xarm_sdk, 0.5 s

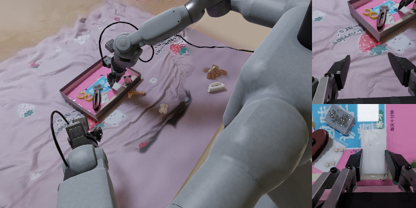R 644 -15 22, 34 0 -94, 0 -100 0, 38. L 479 281 139, 64 -37 -67, -50 -86 0, 60. Camera 18 476 858, 37 -49 -79, -79 -61 0
right.set_servo_cartesian([643.6, -15.2, 21.6, -179.9, -19.8, 0.1])
right.set_gripper_position(323)
left.set_servo_cartesian([478.5, 281.0, 138.9, -179.9, -48.0, -30.3])
left.set_gripper_position(504)

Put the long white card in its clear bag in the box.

right.set_servo_cartesian([645.1, -16.5, 12.1, -180.1, -20.0, 0.0])
right.set_gripper_position(284)
left.set_servo_cartesian([478.4, 281.0, 138.8, -179.9, -48.0, -30.3])
left.set_gripper_position(510)
